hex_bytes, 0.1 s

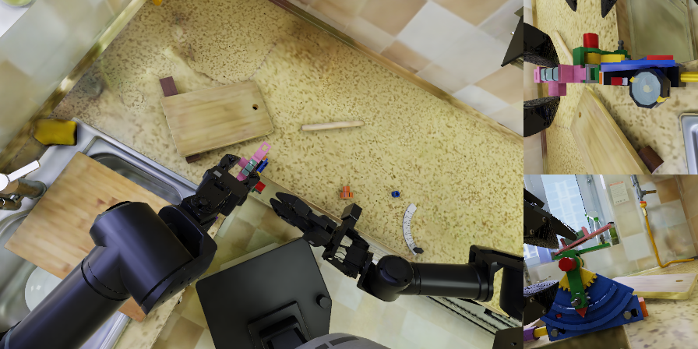R 133 669 72, -80 0 60, -16 96 -22, 41. L 48 615 143, 38 75 54, -81 -1 59, 36. Camera 799, 14 97 19, 99 -14 0

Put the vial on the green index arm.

8008008008008008008C68167FB7F1800800800FFF
